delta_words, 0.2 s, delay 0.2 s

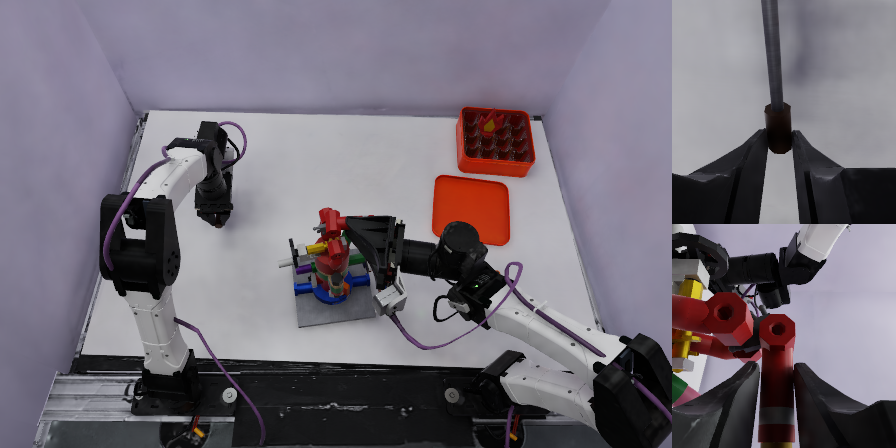R 30 686 396, -98 2 18, -1 -100 1, 24. L -268 899 547, -8 98 20, 100 8 4, 17. Camera 965, 0 86 51, 100 0 0

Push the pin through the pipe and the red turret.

R left 3 up 3 near 6 tipaway 1 ccw 5 tipright 1 close 24 L right 12 up 49 near 19 tipaway 0 close 17
